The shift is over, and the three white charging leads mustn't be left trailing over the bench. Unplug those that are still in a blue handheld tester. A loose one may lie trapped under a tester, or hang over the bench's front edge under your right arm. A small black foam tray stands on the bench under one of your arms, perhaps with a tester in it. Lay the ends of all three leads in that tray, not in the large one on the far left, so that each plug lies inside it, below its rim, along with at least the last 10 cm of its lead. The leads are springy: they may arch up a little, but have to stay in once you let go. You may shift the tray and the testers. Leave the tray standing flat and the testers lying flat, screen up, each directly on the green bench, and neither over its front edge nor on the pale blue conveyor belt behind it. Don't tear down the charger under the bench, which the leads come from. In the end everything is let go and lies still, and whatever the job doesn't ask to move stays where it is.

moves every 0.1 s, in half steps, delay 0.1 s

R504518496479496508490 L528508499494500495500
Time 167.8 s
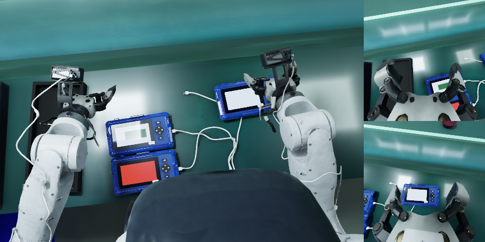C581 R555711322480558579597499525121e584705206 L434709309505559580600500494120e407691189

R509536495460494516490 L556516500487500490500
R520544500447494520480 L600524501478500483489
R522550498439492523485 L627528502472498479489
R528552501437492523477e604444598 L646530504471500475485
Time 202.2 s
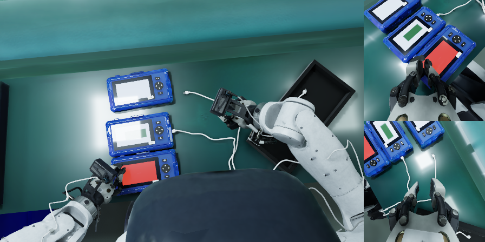C581 R522733294437574522535501594028e609691219 L451746254548557566581499442000e376649186

R379536452500448498500 L479476618504498500500
R386552459500448496500 L481478617
R417552471501460494500 L487504577
R439542483500472496500 L491528543
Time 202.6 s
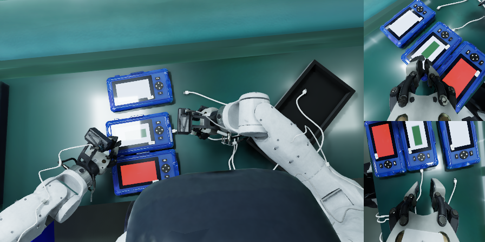C581 R500741285435576499499501600028e597697230 L447743275548557567581500442000e377653189

R473524493500486498500e485494530 L499528512
R490508499e502490520 L499510506
R506502503
R504502500
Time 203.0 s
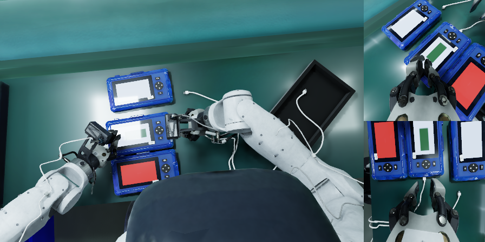C581 R494745283436576493490500599028e592697235 L446746278548556567582500442000e378658190

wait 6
R498520500500496500500 L500510500
R494540499500492500500 L500520500
R492550499498492498500 L500522498
R488548499498494500500e497488528 L500518500
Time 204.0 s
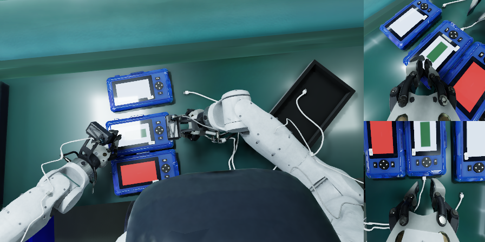C581 R494750283436577491486500599028e591697236 L447749278548556568582500442000e379659190

R488540499e503484530 L500510500
R498538500 L496510496
R500522500500498498472 L495510493
R498508500500498498472 L495510493
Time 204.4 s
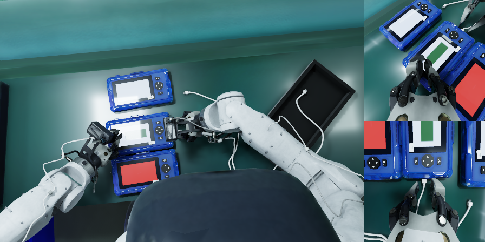C581 R492758283437577489484501599018e590695239 L447749279548555568581500442000e380661190

R496500502500500500482 L497510494
R496498502500500500491 L497510494
R496498502500500500491 L495510493
R496498502500500500491 L495510493
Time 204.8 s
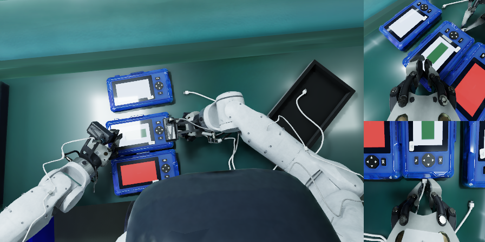C581 R492758283437577489484501599010e590695239 L447749279548555568581500442000e380661190

R502498502 L495510493
R506498505 L495510493
R509498505e522480519 L495510493
R515498506e528476523 L495510493
R525498509 L495510493
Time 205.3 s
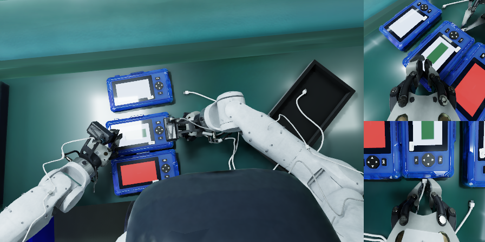C581 R493758283437576488484502599010e592694241 L447749279548555568581500442000e380661190

R527496509 L495510493
R516496504 L495510493
R522488504e529476513 L495496493
R530478505e539468514 L495482493
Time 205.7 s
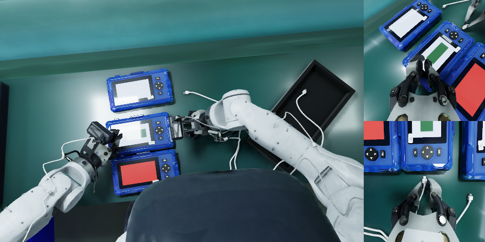C581 R497757284437577489484502599010e595691242 L447749279548555568581500442000e380660190

R527486507 L498482496
R510494503 L500492500
hold
hold
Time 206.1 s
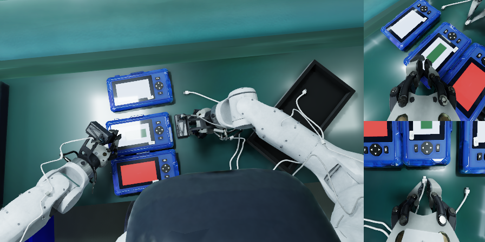C581 R500755285437577489484501599010e600688244 L447747279548556568581500442000e379658190

hold
hold
R508476505500508502491 L487482490
R515452512502516502491 L478464483
R527414525502528504491 L472450479
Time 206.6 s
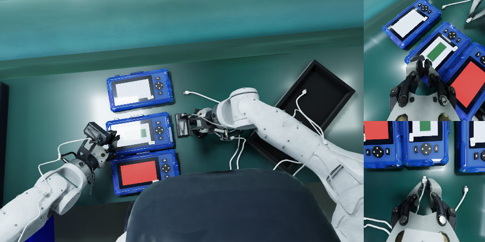C581 R501750286436576493490501599010e603686243 L444744277548556567582500442000e377653190

R535388530501536506491 L472446477
R540374537503540506491 L471444475
R543372533504540504491 L471444475
R563382533502546504491 L472450477
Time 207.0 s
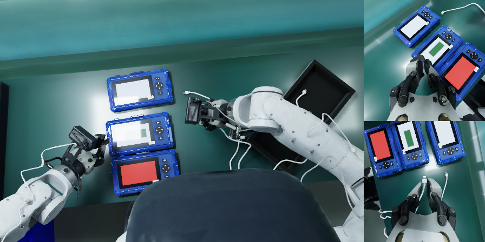C581 R509727293434574512519501598010e614678238 L438733272548556568582500442000e374638190

R581394535504552504491 L474454479
R611436531504558502491 L485472486
R628466522502560502491 L497492492
R641502514498560498491 L504500496
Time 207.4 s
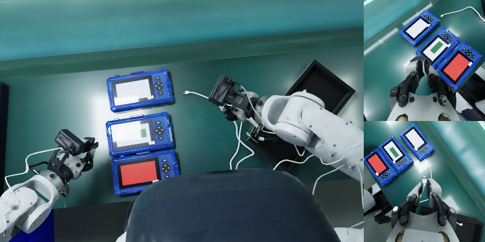C581 R526712299440571536552501585010e626667230 L434727270547556568582501442000e373628190

R642516512500558498491e555384438
R642526508498556496491e539368456
R644528504496556496491
R646526506498556496491
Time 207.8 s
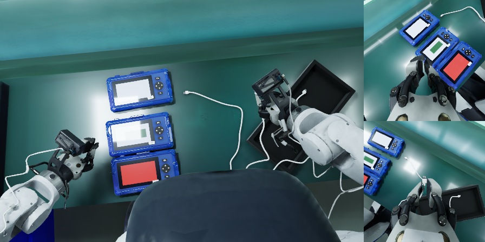C581 R553713303460571558583502555010e636644220 L435727270548556568582500442000e373628190

R644526508498556496491
R640530508496554498491e494434501
R638532511496554498491e496460502
R620556509492544495491
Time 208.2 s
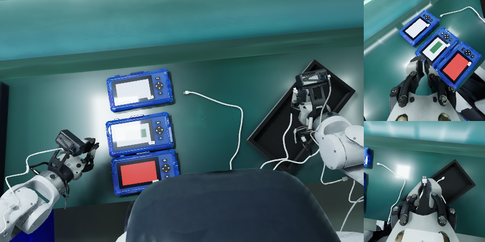C581 R585719305490572568599502513010e637629218 L435727270548556568582500442000e373628190

R598576509488534497491
R564598505484520500491
R540608504480510500491
R524608503482504502491
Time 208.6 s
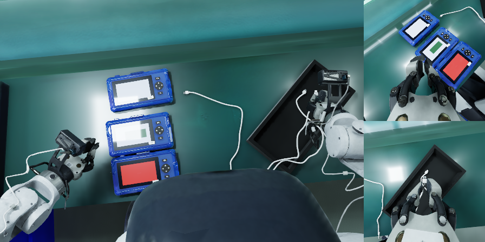C581 R599734306501578562600500498010e637636218 L435727270548556568582500442000e373628190

R517602506484502502491
R512580503490502501491
R504558504
R500530502
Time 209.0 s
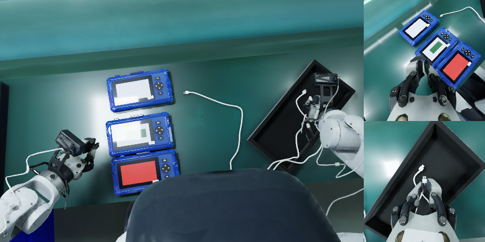C581 R602752307502584554600500497010e635652218 L435727270548556567582500442000e373628190

R500512500
hold
hold
R500500502500500500521
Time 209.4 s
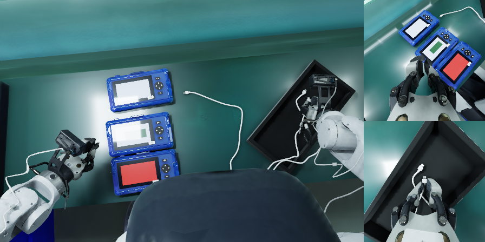C581 R602755307501584554600501496010e634655218 L435727270548556568582500442000e373628190

R498500502500500500521
R500500502500500500517
R500500500500500500505
hold
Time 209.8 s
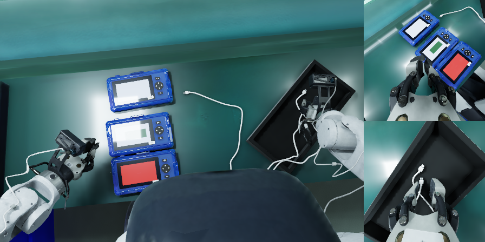C581 R602755307501584554600501497028e634655218 L435727270548556568582500442000e373628190

hold
hold
R500472500504498500500
R500444500508496501500
R498402502512488499500
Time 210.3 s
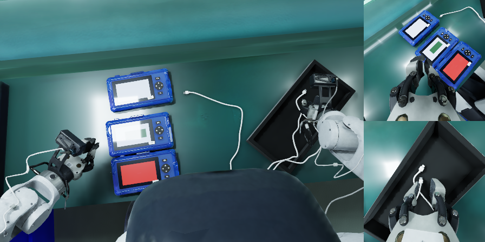C581 R602751307501583556600501497028e635651218 L435727270548556568582500442000e373628190

R492376499514484500500
R451390509512464497500
R408420514506446497500
R375462518502436500500
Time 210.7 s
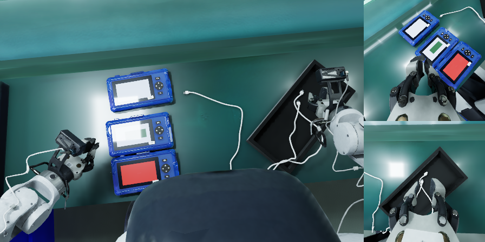C581 R591729308486578561598501522028e636637219 L435727270548556568582500442000e373628190

R366484527500434500500
R360504525498438500500
R358502530498440500500
R354506528496440498500
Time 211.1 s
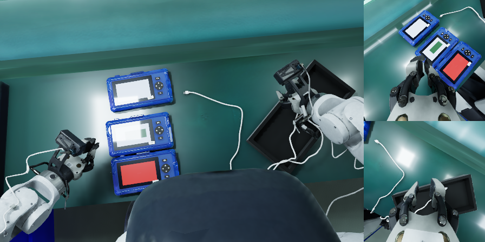C581 R565730311462581545576500565028e631657223 L435727270548556568582500442000e373628190

R354508526496440496500
R353516520495442491500e399598591
R355522516495444487500e388576598
R352526512493444487500
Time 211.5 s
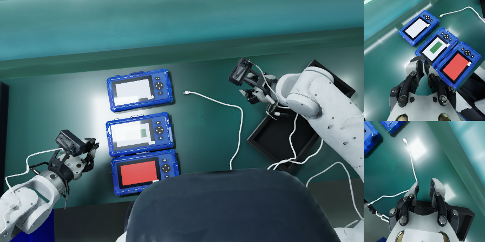C581 R541733314454585525546499589028e616677236 L435727270548556568582500442000e373628190

R356530510494444485500
R366542509494448477500
R377556506495452471500
R409552504497466473500
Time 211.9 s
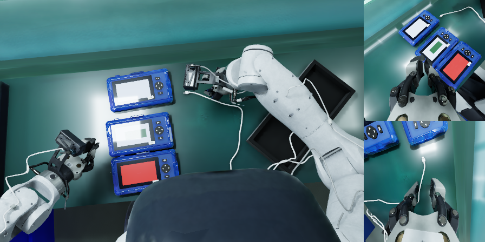C581 R511743315463593502505500600028e590683255 L435727270548556567582500442000e373628190

R437544503498478478500e416470551
R473524503500490486500e460474532
R494506503501496494500
hold
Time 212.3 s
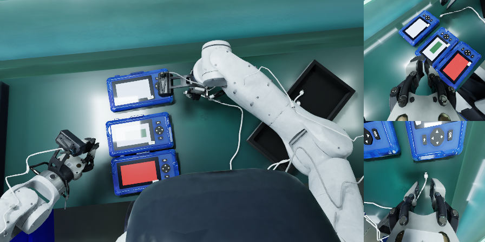C581 R503748316472596498495501600028e576680263 L435727270548556567582500442000e373628190

hold
hold
R498522502500498496500
R494540503501494494500
R492548501499494494500
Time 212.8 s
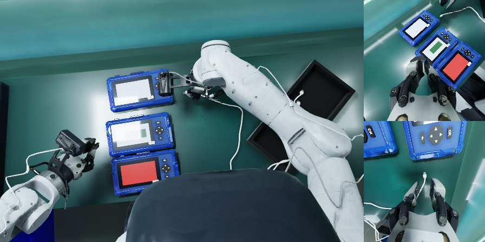C581 R503751316474596498494500600028e575680264 L435727270548556567582500442000e373628190

R494544501
R498536500e489490509
R500530498e495488509
R506516503500498498472
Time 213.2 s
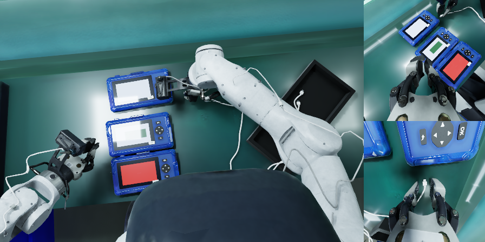C581 R501759316475597497492501600028e571680264 L435727270548556567582500442000e373628190

R506506503502498498472
R504504500500500498482
R502504498500500498491
R502504498500500498491
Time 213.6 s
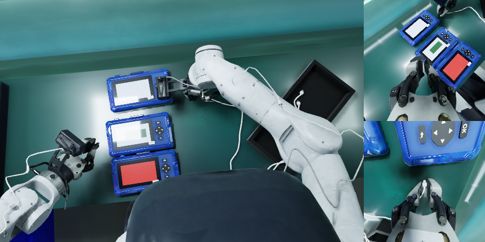C581 R502760317475597497492501600010e571679265 L435727270548556567582500442000e373628190

R502504498500500498491
R506488497
R509474495
R506462497
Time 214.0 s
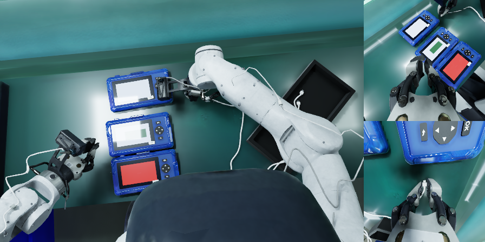C581 R503759316477597497491501600010e571679265 L435727270548556567582500442000e373628190

R506458501
R504472502
R500488504e509488507
R498496502e503490506
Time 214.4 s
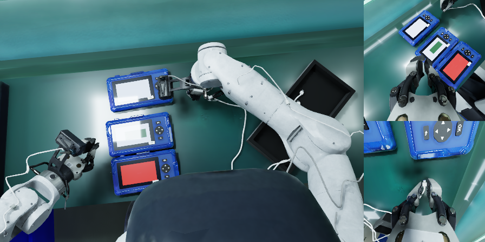C581 R503753315476597497492501600010e575677265 L435727270548556567582500442000e373628190

R502496502
R502496502
hold
hold
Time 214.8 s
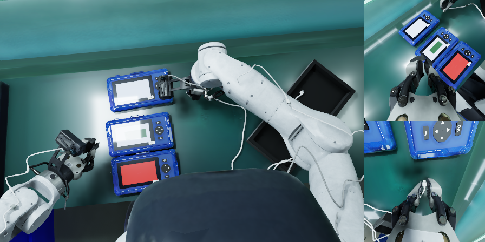C581 R504753316477597497492501600010e575677266 L435727270548556567582500442000e373628190

hold
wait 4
R512476499502510504491
R524452501501520508491
R544416501502536514491
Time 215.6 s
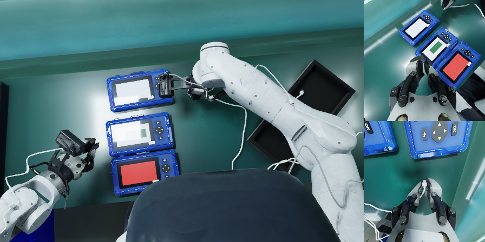C581 R505750316474597499497500600010e579676265 L435727270548556567582500442000e373628190

R556388500504548519491
R574380500506554519491
R585384499506556519491e616464455
R611414498504562515491e615460442
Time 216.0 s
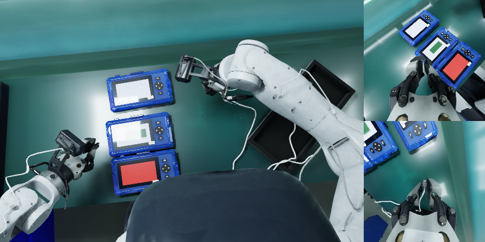C581 R519726315463592514538501593010e601672257 L435727270548556567582500442000e373628190

R631438501505564509491
R643474496504564502491
R646496494502562500491
R650512491498560500491
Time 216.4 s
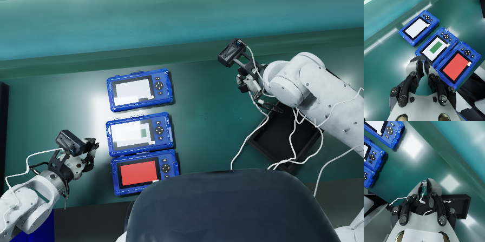C581 R542717316469590531572501570010e619665245 L435727270548556567582500442000e373628190

R650512493498560498491
R652512493498560498491
R648512492498560498491
R652516493498560498491
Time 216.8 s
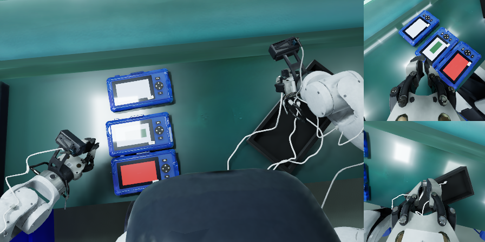C581 R572719316485590541595501532010e631655231 L435727270548556567582500442000e373628190

R648518492498558498491
R638540493492552497491
R619562495488544499491
R581592495484528500491
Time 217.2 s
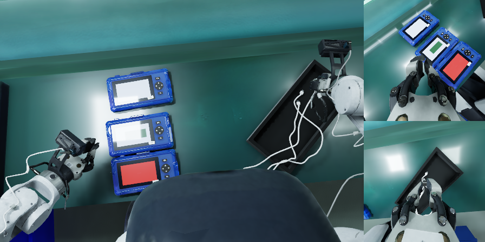C581 R599724315502591542600501494010e635648224 L435727270548556567582500442000e373628190

R551610494480514502491
R525618493479504504491
R523614496479502504491e467578524
R510588497488500503491e472566515
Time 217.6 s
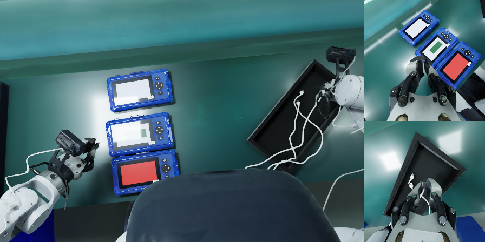C581 R609745314504595529599500485010e632656227 L435727270548556567582500442000e373628190

R502566496
R500534498
R500514498
hold
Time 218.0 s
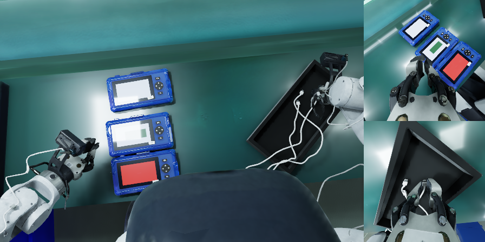C581 R610755314503596526599501484010e628664229 L435727270548556567582500442000e373628190

hold
hold
R498502500498500500521
R498502500498500500521
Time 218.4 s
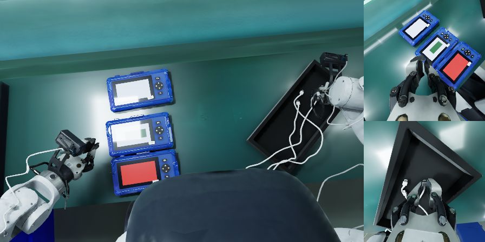C581 R610755314503597526599501484011e628664229 L435727270548556567582500442000e373628190

R498500500500500500517
hold
hold
hold
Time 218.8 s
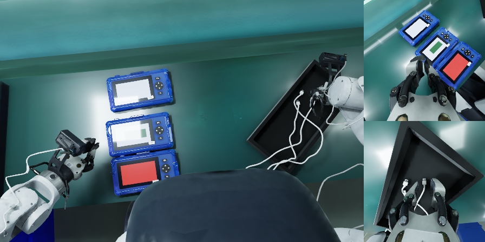C581 R610756314503597526599501484028e629664228 L435727270548556567582500442000e373628190

hold
R502478502512498499500
R502458502525496497500
R504430496541490495500
R501412490553484494500
R519414456547474493500
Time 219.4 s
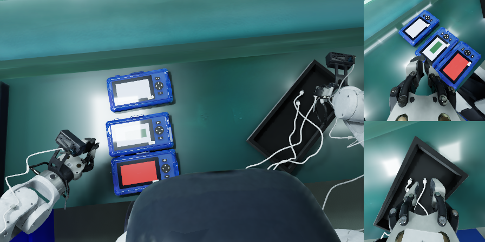C581 R610744316503587549599503488028e633652222 L435727270548556567582500442000e373628190

R518456450521480496500
R534462433517478494500
R535454419520466500500
R561462390512460497500
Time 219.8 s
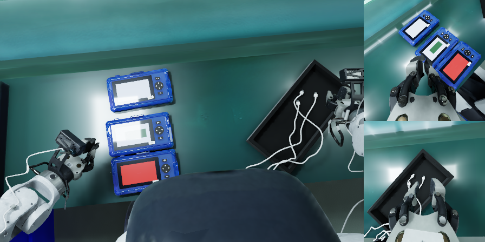C581 R613731308493573568600503507028e636625218 L435727270548556567582500442000e373628190

R554478409506470497500
R544486432502480496500
R520492468500490498500
R511500487
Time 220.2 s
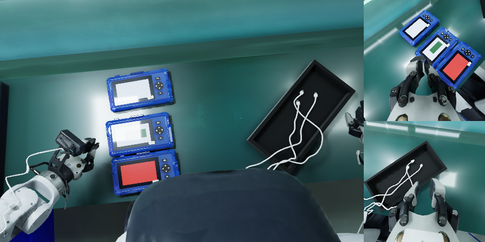C581 R621726292480569569596501527028e632609218 L435727270548556567582500442000e373628190

hold
hold
hold
hold
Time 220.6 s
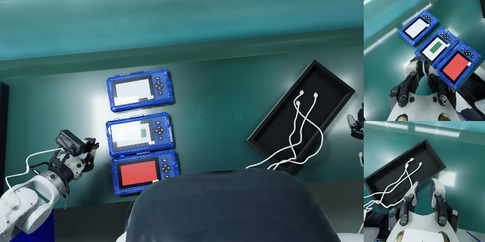C581 R622726292480570569596501528028e631608218 L435727270548556567582500442000e373628190

hold
hold
hold
hold
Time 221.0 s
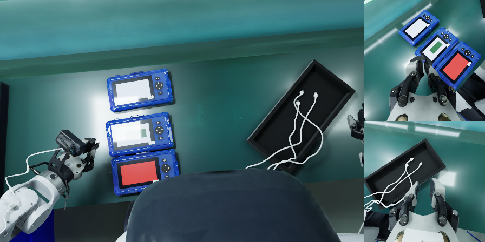C581 R622726291480570569596501528028e631608218 L435727270548556567582500442000e373628190

hold
hold
hold
hold
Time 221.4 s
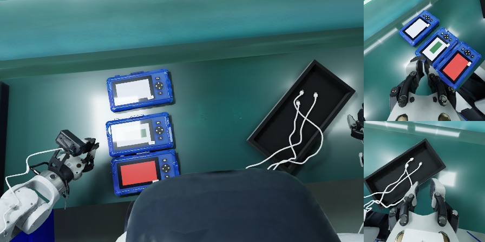C581 R622726291480570569596501528028e631608218 L435727270548556567582500442000e373628190

done
